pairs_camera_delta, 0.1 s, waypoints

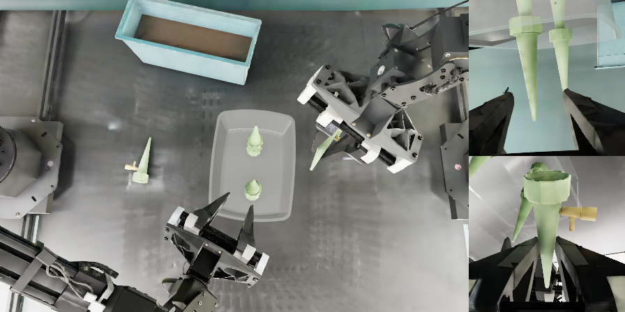R 127 -14 484, -33 38 86, 80 60 4, 11. L 4 81 553, 42 -66 62, -88 -46 10, 37. Camera 686, -3 -24 -97

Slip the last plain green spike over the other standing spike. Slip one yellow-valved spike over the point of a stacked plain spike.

R: position x=-21 y=-6 z=-10 rotation rx=-13.3 ry=-0.9 rz=+1.1 grip=-11 | L: position x=-20 y=-3 z=-16 rotation rx=-1.1 ry=+0.9 rz=-0.7 grip=+3
